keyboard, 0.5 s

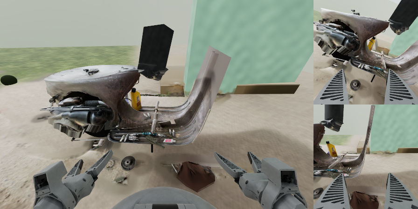R 295 433 310, 1 35 94, 100 -2 0, 119. L -245 447 311, 0 36 93, 94 -31 12, 119. Base. Camera 735, 0 54 84, 100 0 0

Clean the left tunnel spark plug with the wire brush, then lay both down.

B 25 4 -0.5
